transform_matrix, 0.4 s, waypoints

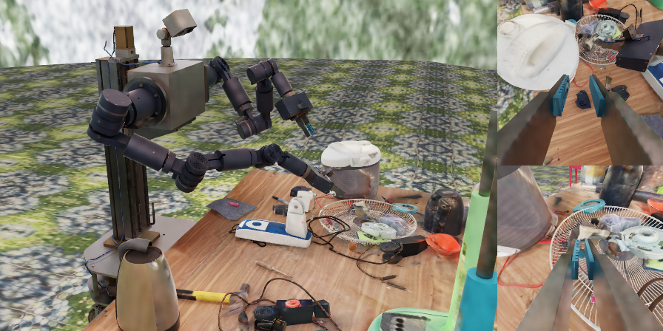R 665 18 105, 70 45 -55, 54 -84 0, 8. L 506 185 266, 59 -20 -78, -33 -94 0, 26. Camera 950 -1740 846, -32 88 -34, 94 34 0
right matrix: 0.464 0.541 0.701 0.665 0.298 -0.841 0.452 0.018 0.834 -0.001 -0.551 0.105; gripper: 0.008
left matrix: 0.736 -0.327 0.592 0.506 -0.258 -0.945 -0.202 0.185 0.626 -0.004 -0.780 0.266; gripper: 0.026

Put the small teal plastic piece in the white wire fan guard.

right matrix: 0.453 0.460 0.764 0.683 0.233 -0.888 0.396 -0.003 0.860 -0.001 -0.510 0.081; gripper: 0.002
left matrix: 0.736 -0.328 0.592 0.506 -0.257 -0.945 -0.205 0.185 0.626 -0.001 -0.780 0.265; gripper: 0.024
